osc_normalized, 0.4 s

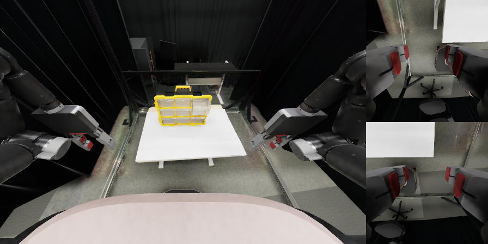R 338 -428 211, 1 -2 -100, 1 -100 2, 105. L 340 425 220, 0 1 -100, -1 -100 -1, 105. Base. Camera 78 -1 714, 66 -1 -75, -1 -100 0

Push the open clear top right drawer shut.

[0.000, 0.000, 0.000, 0.000, 0.000, 0.000, -1.00, 0.000, 0.000, 0.000, 0.000, 0.000, 0.000, -1.00, 0.114, 0.034, 0.003]
